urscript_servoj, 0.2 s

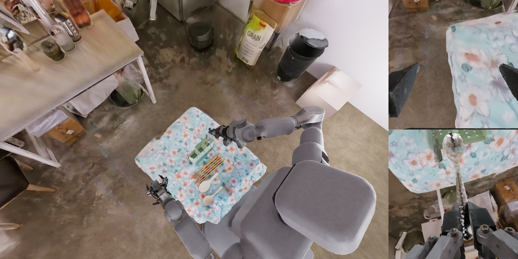R joints -38 29 -9 131 -66 24 -70, 448 -195 309, 60 8 -80, 6 99 14, 12. L joints 68 -72 -21 -101 -14 34 -2, 535 228 151, 80 -9 -59, -14 -99 -4, 88. Camera 216 200 1392, 26 -29 -92, -74 -67 0
servoj([-0.6632, 0.5058, -0.1627, 2.2837, -1.1463, 0.4223, -1.2251]) # right
rq_move(220) # right
servoj([1.1940, -1.2552, -0.3727, -1.7687, -0.2400, 0.5972, -0.0411]) # left
rq_move(0) # left

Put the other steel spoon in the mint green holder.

servoj([-0.6620, 0.4915, -0.2221, 2.2893, -1.2736, 0.4842, -1.1689]) # right
rq_move(255) # right
